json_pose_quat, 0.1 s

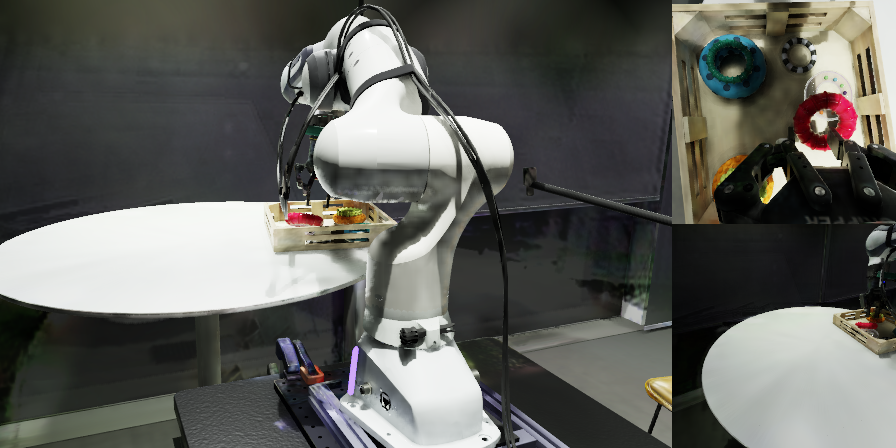R 687 -134 70, -28 25 -93, 34 93 15, 45. Camera -641 381 359, 89 -38 -23, -39 -92 0
{"arm": {"position": [0.687, -0.134, 0.070], "rotation": [0.161, -0.157, -0.969, -0.103], "gripper": 0.045}}

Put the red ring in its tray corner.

{"arm": {"position": [0.688, -0.141, 0.068], "rotation": [0.167, -0.147, -0.970, -0.100], "gripper": 0.044}}
